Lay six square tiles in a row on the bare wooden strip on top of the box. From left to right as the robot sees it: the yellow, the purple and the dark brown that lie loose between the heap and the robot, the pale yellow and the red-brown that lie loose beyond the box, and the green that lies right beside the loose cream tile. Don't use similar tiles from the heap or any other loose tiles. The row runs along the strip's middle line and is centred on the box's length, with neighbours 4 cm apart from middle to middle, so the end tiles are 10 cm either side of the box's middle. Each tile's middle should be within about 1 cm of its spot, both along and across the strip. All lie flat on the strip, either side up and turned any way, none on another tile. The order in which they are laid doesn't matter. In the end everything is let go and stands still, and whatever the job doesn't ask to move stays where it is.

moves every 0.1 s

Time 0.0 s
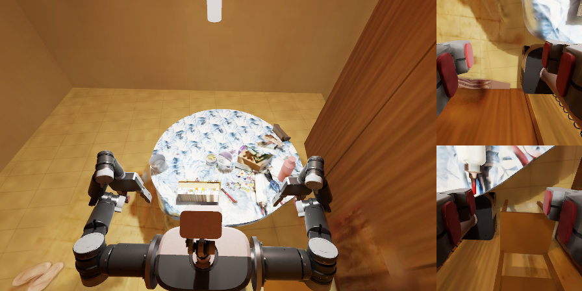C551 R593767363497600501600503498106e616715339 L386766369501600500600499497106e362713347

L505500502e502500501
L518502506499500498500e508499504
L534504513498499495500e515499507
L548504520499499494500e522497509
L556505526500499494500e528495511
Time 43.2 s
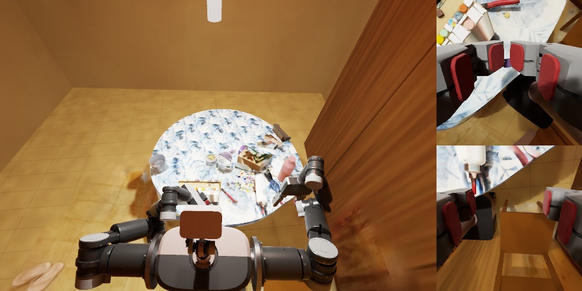C551 R593767363497600501600503498106e616715339 L487773363534591523555500417013e424731335

hold
hold
L494501509500495500500e498500501
L479503533500480500500e492500504
L460504559501465499500e487500508
L443501572504457498500e482501509
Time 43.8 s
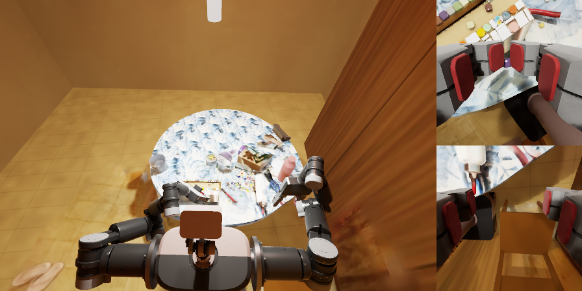C551 R593767363497600501600503498106e616715339 L478774377527591532577500437013e421731337

L435497571506456498500e482500510
L440494558507463498500e485498508
L460494535505477499500e490499505
L485498512502492500500e496499502
L498500502
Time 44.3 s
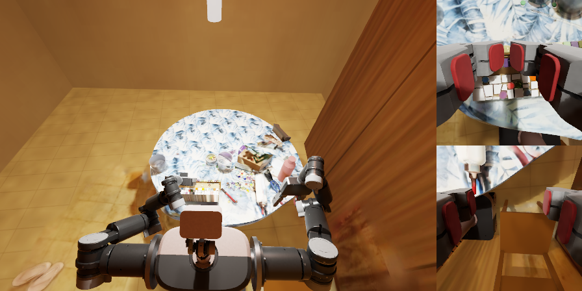C551 R593767363497600501600503498106e616715339 L454772403506586550599500488013e415731340

hold
hold
hold
L499502500
L500503500
L500504500
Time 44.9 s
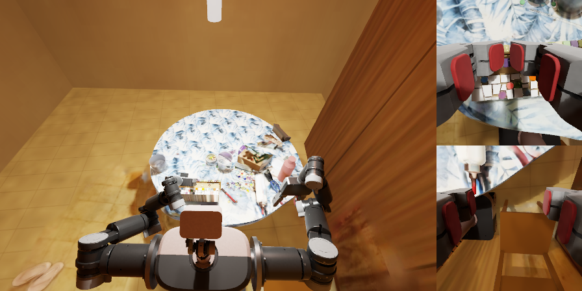C551 R593767363497600501600503498106e616715339 L454773403506586550599500487013e414732340

L500504500
L499503500
L499503500
L500502500e494499503
L500502500e495499503
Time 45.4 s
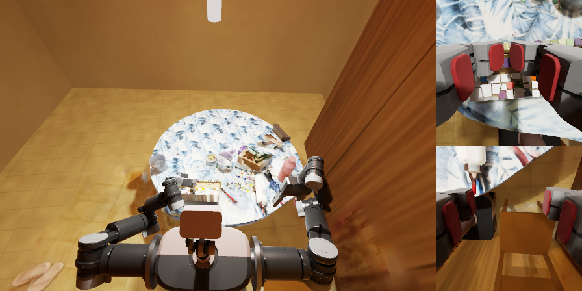C551 R593767363497600501600503498106e616715339 L454775403506587550599500488013e413732340

L499502500
L500503500
L500502500
L500502500
L500503500
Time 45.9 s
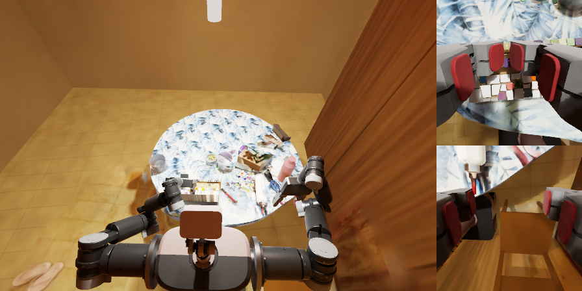C551 R593767363497600501600503498106e616715339 L454776403506586550599500487013e412733340

L500503500
hold
L500502500
L500502500
L499502499
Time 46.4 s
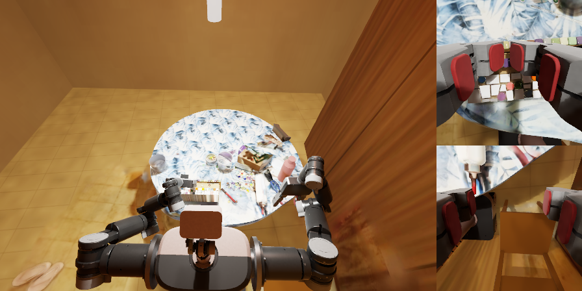C551 R593767363497600501600503498106e616715339 L454777403506586550599500487013e412734340

L500501500
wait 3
L499501500
L498502500
L499502500
L500502500
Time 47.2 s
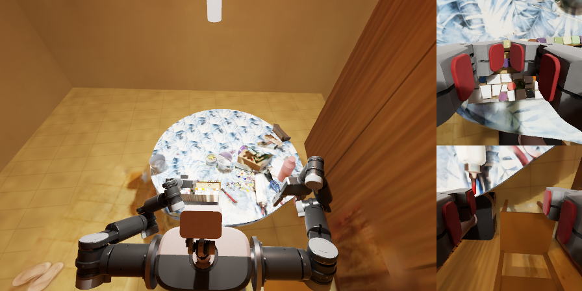C551 R593767363497600501600503498106e616715339 L454778403506587550599500487013e411734340

L500501500500500500509
L500500500500500500509
hold
hold
L500496500
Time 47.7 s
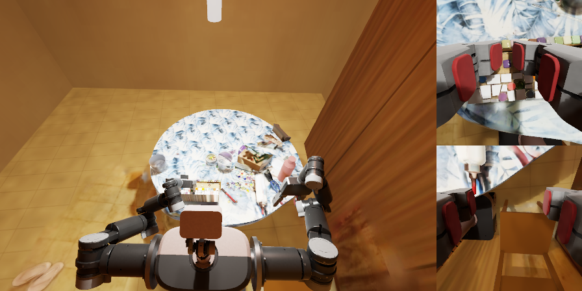C551 R593767363497600501600503498106e616715339 L454778403506586550599500487021e411734340

L500491500
L500486501
L500481500
L499483500500501500540
L499486501499501500540
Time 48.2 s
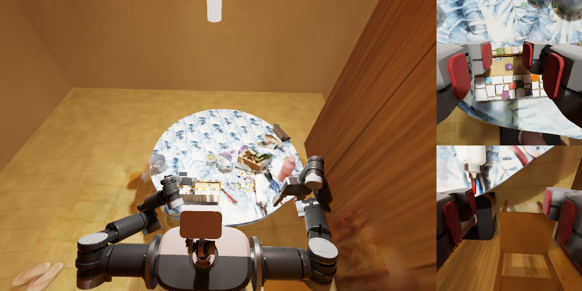C551 R593767363497600501600503498106e616715339 L453770403506587550599500487056e413729342

L495488500499501500529
L492489499500501500518
L495494500500501500505
L499498500e495497504
Le495498503
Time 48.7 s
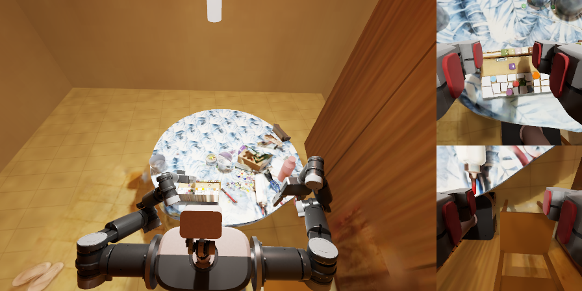C551 R593767363497600501600503498106e616715339 L451767403507587549599500486079e413727343

hold
hold
hold
hold
hold
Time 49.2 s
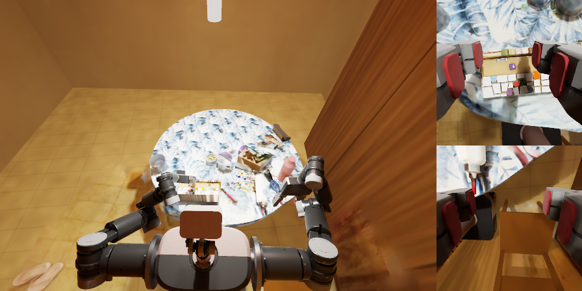C551 R593767363497600501600503498106e616715339 L451766403507587549599500486079e412726344

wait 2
L494502500499500500500e496500501
L477507499495502502500e485501504
L457510496492506503500e472500507
L445506495491508502500e462501508
L439500495493508500500e456498507
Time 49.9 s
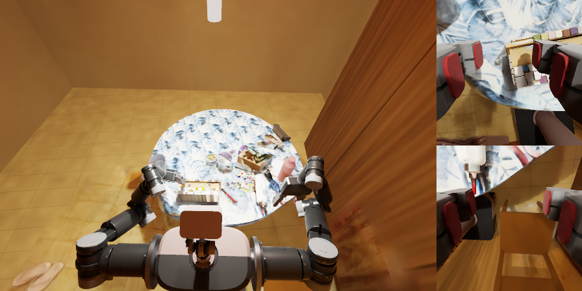C551 R593767363497600501600503498106e616715339 L432769401508592538597501475079e400726347

L440492495496509499500e455497504
L446487495499509499500e459494502
L458486497501507499500e468494500
L474490499501504500500e481496499
L491496500e493498500
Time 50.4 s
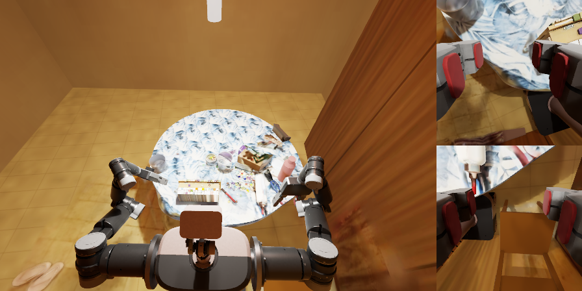C551 R593767363497600501600503498106e616715339 L409764400513593535593501463079e383724348

hold
hold
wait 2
R497501501500502501500e499501500
R490503504500506503500e497503501
R482505507499512505500e493505501
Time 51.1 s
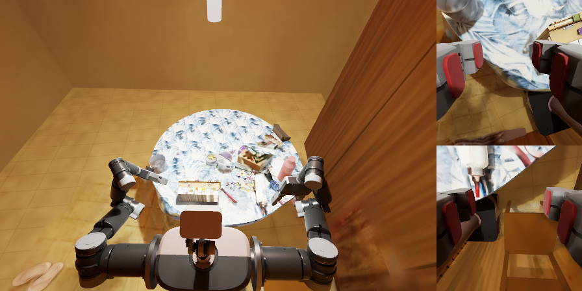C551 R592768364495600501600505493106e616715339 L409764400513593535593501463079e382724348

R473506510499518507500e490508502
R465508513498522509500e487510502
R461509515496526510500e484512502
R458510518495529511500e482514501
R456510520494531512500e481516500
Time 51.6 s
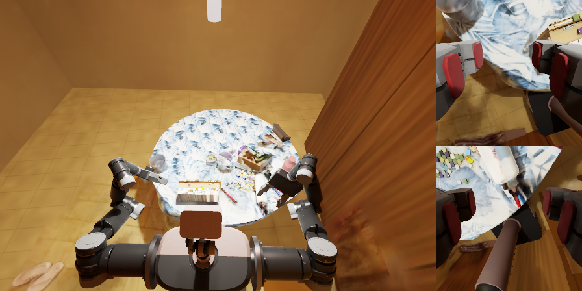C551 R570773374476597503580521443106e607722340 L409764400513593535593501463079e382724348

R456511520493533512500e480516499
R457511521491534512500e479516498
R460512522490534511500e479515498
R462512521489533510500e479514497
R466512519489531510500e480513496
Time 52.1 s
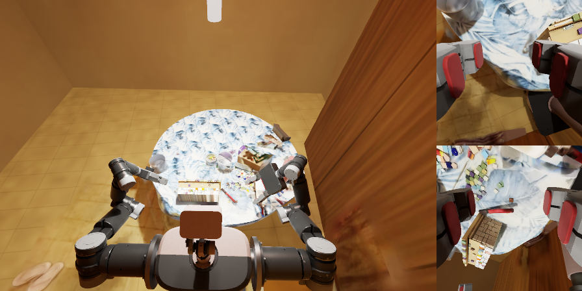C551 R550778385460592508528520406106e597729339 L409764400513593535593501463079e382724348

R471512518489528509500e481512495
R475512515490525508500e482510496
R479511513491522506500e484509495
R484510510492517505500e488506497
R489507506494512504500e491505497
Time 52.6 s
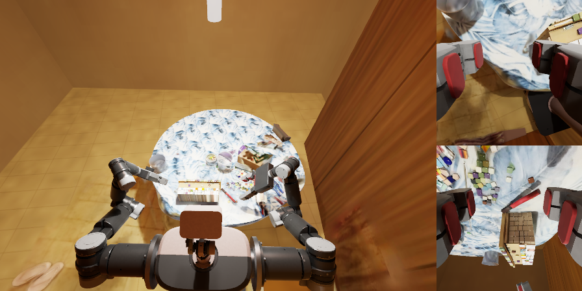C551 R537784395452587512478502402106e588734337 L409764400513593535593501463079e382724348

R494504503497507502500e495503498
R497501501e498501499
hold
hold
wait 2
R499504501500501500460
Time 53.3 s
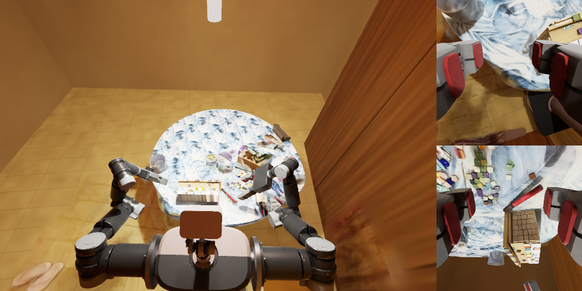C551 R536785395451586513474500403088e587735337 L410764400513593535593501463079e382724348

R499507501500502500460
R498510501500502500463
R497513501500502500467
R498508500499502500505
R498507500500502500506
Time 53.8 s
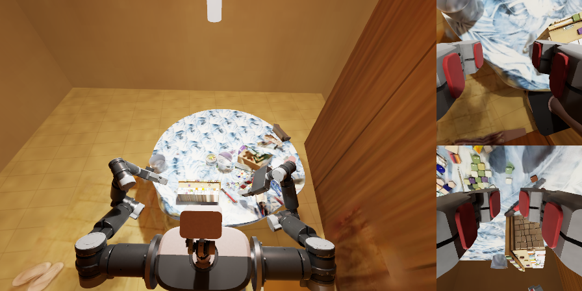C551 R535790396452586515470500405032e586739334 L410764400513593535593501463079e382724348

R498509501
R498510500499502500500
R498509501
R498508501500502500506
R499508500
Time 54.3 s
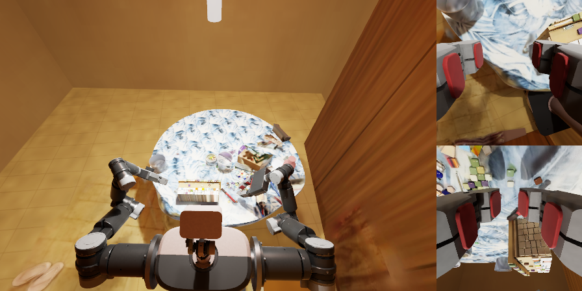C551 R534794397453587516467500406032e585741332 L410764400513593535593501463079e382724348

R498507500
R499506500500501500500
R499505500500502500506
R499505500
R499505500
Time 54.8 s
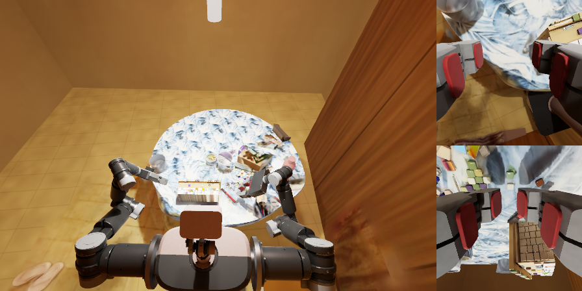C551 R533797397453586517465500406028e584743330 L410764400513593535593501463079e382724348

R499504501
R500503500500501500505
R500502500500501500505
R499503500
R499503500
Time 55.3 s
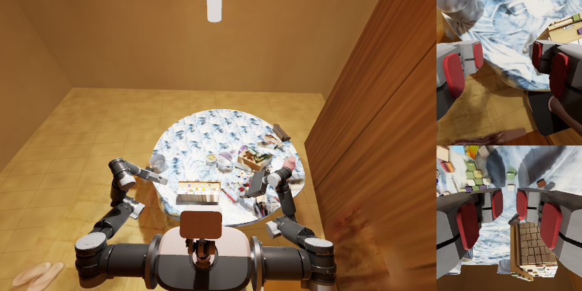C551 R533799397453586518464500407026e584744330 L410764400513593535593501463079e382724348

R499502500500501500500
R499502500500501500507
R499503500
R500502500
R500502500
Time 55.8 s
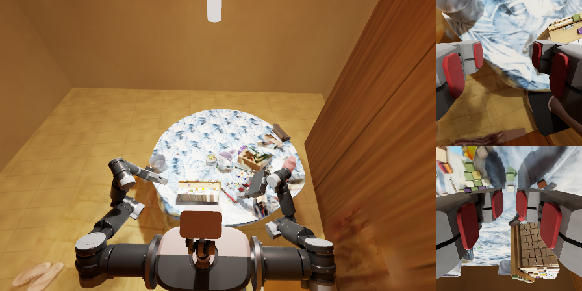C551 R532800397453586518463500407025e584745329 L410764400513593535593501463079e382724348

R499503501500501500506
R499502501
R500502500
R500502500
R499502500500501500505
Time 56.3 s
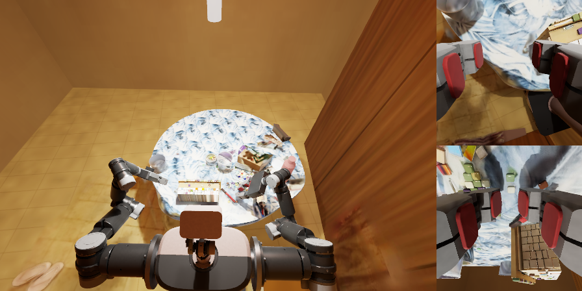C551 R532802397453586519462500408032e583746328 L410764400513593535593501463079e382724348

R499502500500501500505
hold
hold
R500500500500500500505
R501500500500500500506
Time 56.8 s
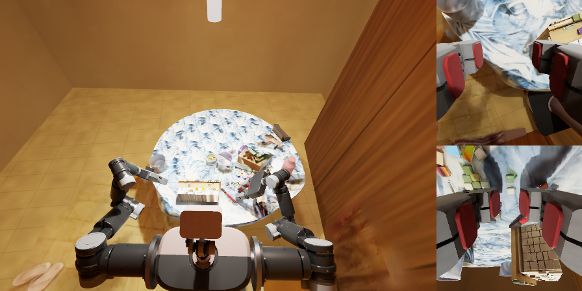C551 R532802397454586519461500408032e583746328 L410764400513593535593501463079e382724348

hold
hold
hold
R500500500500500500506
hold
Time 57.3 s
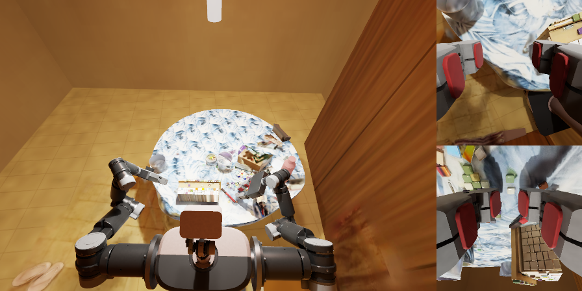C551 R532802397454586519461500408029e583746328 L410764400513593535593501463079e382724348

hold
hold
R500500500500500500506
hold
hold
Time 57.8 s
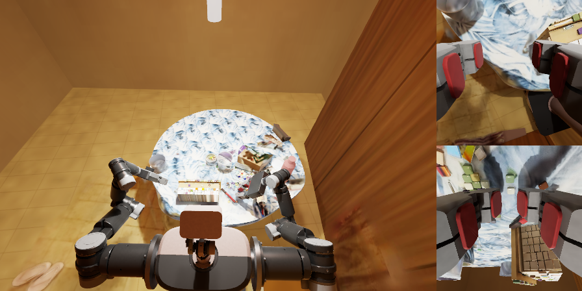C551 R532802397454586519461500408027e583746328 L410764400513593535593501463079e382724348

hold
R500500500500500500505
R499500500500500500505
hold
hold
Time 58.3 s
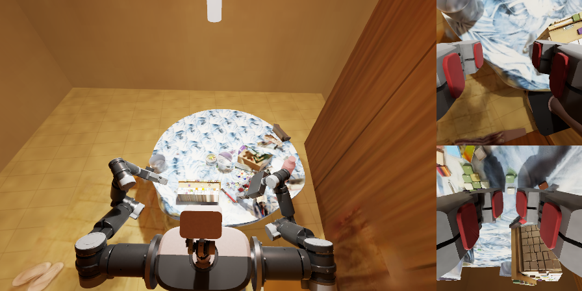C551 R532802397454586519461500408026e583746328 L410764400513593535593501463079e382724348

hold
R500500500500500500506
hold
hold
hold
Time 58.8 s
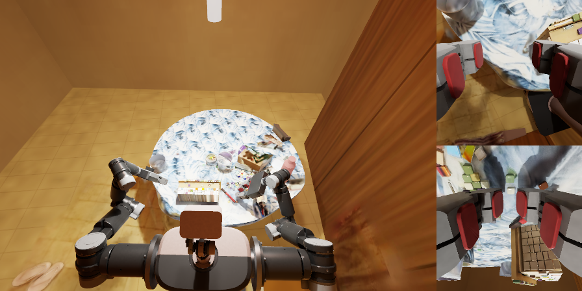C551 R532802397454586519461500408029e583746328 L410764400513593535593501463079e382724348

R500500500500500500506
hold
hold
hold
R500500500500500500505
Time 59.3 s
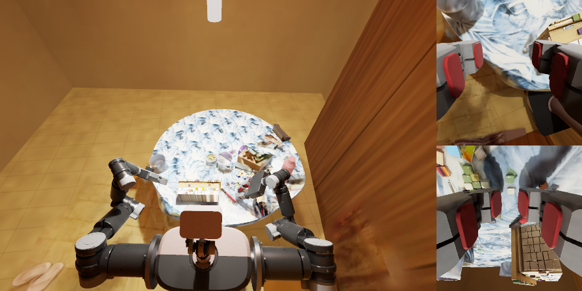C551 R532802397454586519461500408032e583746328 L410764400513593535593501463079e382724348

R500500500500500500505
hold
hold
hold
R500502500
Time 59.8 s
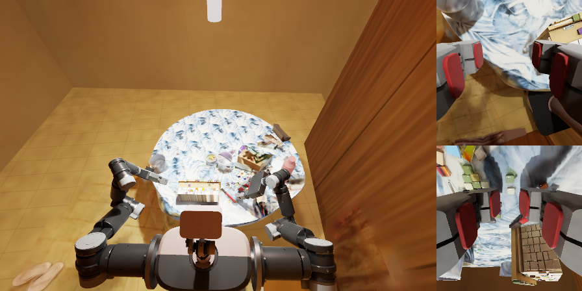C551 R532802397454586519461500408032e583746328 L410764400513593535593501463079e382724348

R500505501500500500495
R500506500
R500504500
R500504500500500500505
R500504500500500500505
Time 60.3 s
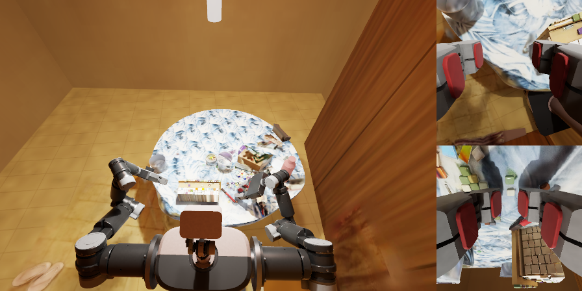C551 R531804397453586519461499408029e583747327 L410764400513593535593501463079e382724348

R500503500
R500502500
R500503500
R500502500
R501502499
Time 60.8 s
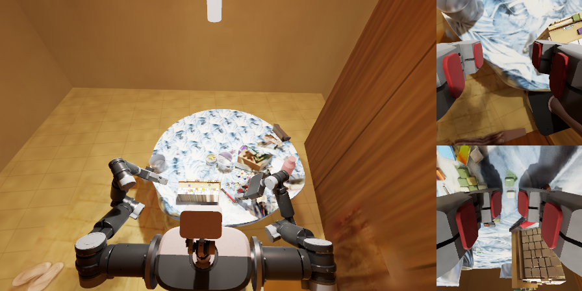C551 R531806398453586519461499408030e583747327 L410764400513593535593501463079e382724348

R502502499
R502502499
R501501499
R502501499
R502501499
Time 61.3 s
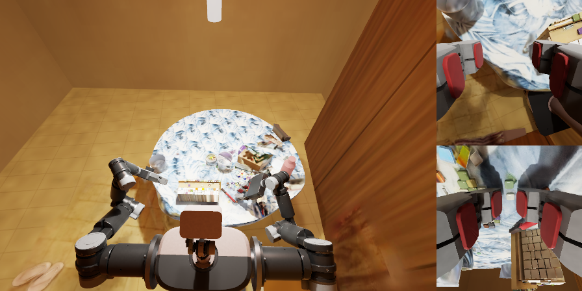C551 R532806397453586519461499408026e584748326 L410764400513593535593501463079e382724348

R502501499
R502501499
R502501498
R502502498
R502502499
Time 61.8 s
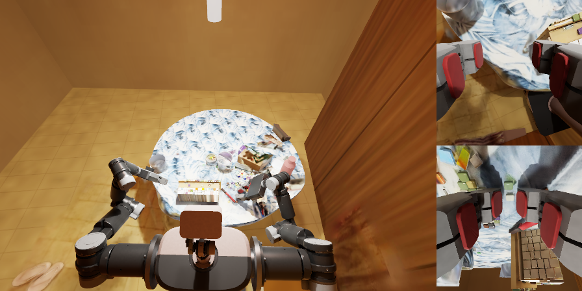C551 R532806397453586520461500408026e584749325 L410764400513593535593501463079e382724348

R502501499
R500500500
hold
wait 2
R501497499
R501493499
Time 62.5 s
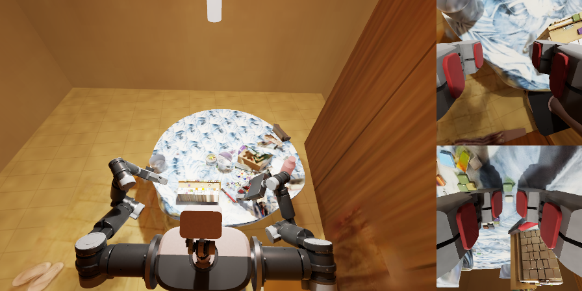C551 R533806396453586519461499408026e584748326 L410764400513593535593501463079e382724348

R501494501
R499498503
R497500503
R498500503
R498500504
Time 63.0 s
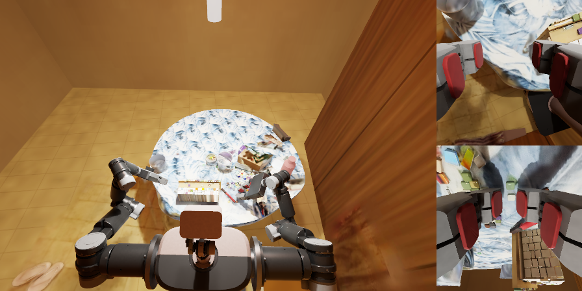C551 R533805397454587519461499408026e584747327 L410764400513593535593501463079e382724348

R499500502
R500501500
R500503500
R500503500
R501502500
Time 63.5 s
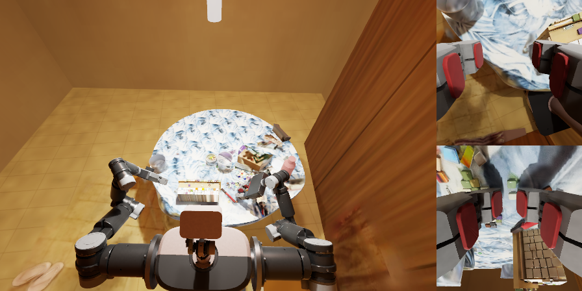C551 R532806398453586519461499408026e584747327 L410764400513593535593501463079e382724348

R501502499
R501501499
R501501499
R502502499
R502501499
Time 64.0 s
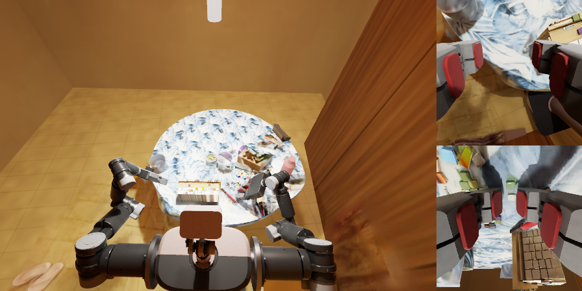C551 R532806398453586519461499408026e584748326 L410764400513593535593501463079e382724348

R502501499
R502501499
R502501498
R502501498
R502501499
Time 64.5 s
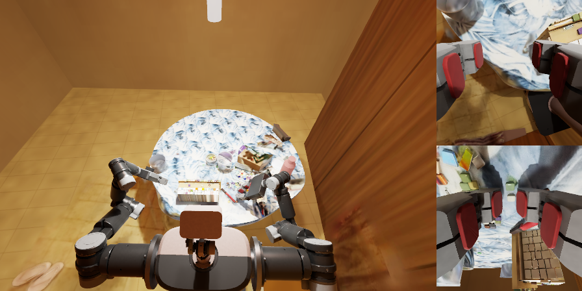C551 R533806397453586520461500408026e584748326 L410764400513593535593501463079e382724348

R502501499
R502501499
R501501499
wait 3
R501501499
R501501499
hold
hold
R502500499
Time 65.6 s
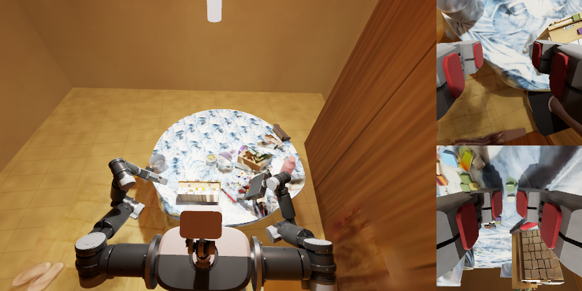C551 R533806397453586520461500408026e584749325 L410764400513593535593501463079e382724348

hold
R501501500500500499488
R500503500500500500488
R500502500
hold
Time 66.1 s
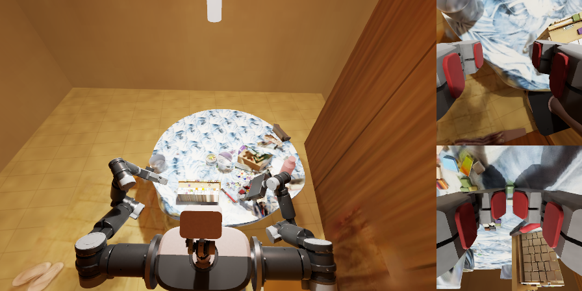C551 R534807397453586520461500408012e585749325 L410764400513593535593501463079e382724348

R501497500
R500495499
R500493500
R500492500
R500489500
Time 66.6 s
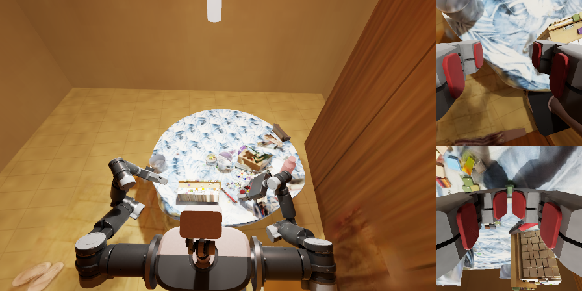C551 R535804396454587519461500408012e584748326 L410764400513593535593501463079e382724348

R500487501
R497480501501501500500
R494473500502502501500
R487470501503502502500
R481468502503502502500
